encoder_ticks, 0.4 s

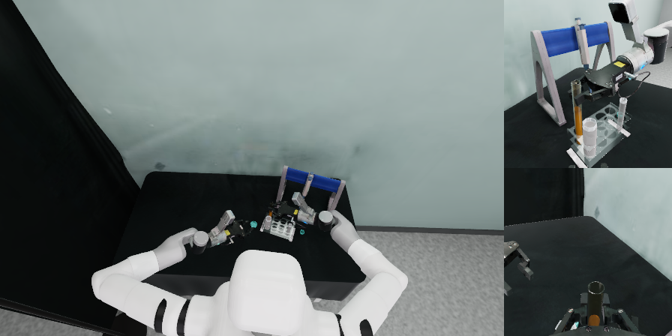R joints 58 45 -81 -76 62 -11 35, 518 -34 173, 33 92 -21, 94 -33 0, 17. L joints -38 66 70 -114 -57 3 -2, 419 73 150, 56 -73 -38, -79 -61 0, 33. Camera -94 24 1215, 63 4 -78, 9 -100 1
2708,2557,1124,1187,2758,1925,2443,17,1620,2794,2846,756,1404,2087,2025,33

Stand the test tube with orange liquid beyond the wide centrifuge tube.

2700,2548,1120,1204,2754,1913,2447,0,1620,2794,2846,756,1404,2087,2025,33
